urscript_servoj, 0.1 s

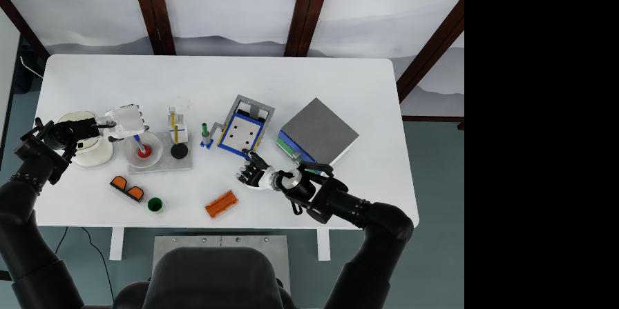R joints 67 -26 -8 79 78 -21 1, 482 -83 103, 93 38 -3, -3 1 -100, 5, tips -54 131 174, -62 164 192, -61 125 142, -81 131 131, -100 135 121. L joints -95 31 46 -52 92 25 -34, 516 237 145, 0 -1 -100, 40 -92 0, 61, tips 43 98 194, 50 184 206, 49 121 147, 71 121 140, 92 120 134. Camera 59 -41 1165, 36 -1 -93, 0 -100 1
servoj([1.1716, -0.4609, -0.1451, 1.3773, 1.3656, -0.3663, 0.0104]) # right
rq_move(240) # right
set_thumb([-0.054, 0.131, 0.174]) # right
set_index([-0.062, 0.164, 0.192]) # right
set_middle([-0.061, 0.125, 0.142]) # right
set_ring([-0.081, 0.131, 0.131]) # right
set_little([-0.100, 0.135, 0.121]) # right
servoj([-1.6606, 0.5410, 0.8070, -0.9132, 1.6073, 0.4363, -0.5943]) # left
rq_move(91) # left
set_thumb([0.043, 0.098, 0.194]) # left
set_index([0.050, 0.184, 0.206]) # left
set_middle([0.049, 0.121, 0.147]) # left
set_ring([0.071, 0.121, 0.140]) # left
set_little([0.092, 0.120, 0.134]) # left

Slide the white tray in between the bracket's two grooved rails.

servoj([1.1809, -0.4466, -0.1483, 1.3095, 1.3546, -0.3573, -0.0487]) # right
rq_move(255) # right
rq_move(77) # left
set_index([0.050, 0.183, 0.206]) # left
